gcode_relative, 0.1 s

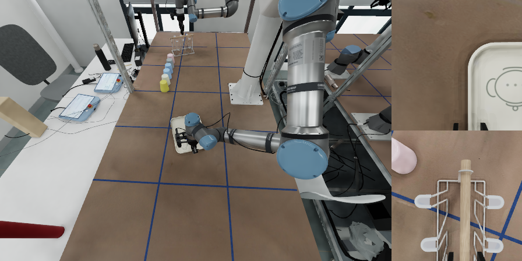R 586 -686 200, 0 0 -100, 34 -94 0, 33. L 414 579 26, 0 0 -100, 27 -96 0, 31. Camera 377 1052 914, 3 -58 -82, -100 -4 -1

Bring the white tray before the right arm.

T2 G91 G1 X-0.1 Y0.0 Z-0.4 A0.0 B0.0 C0.1 S0.1
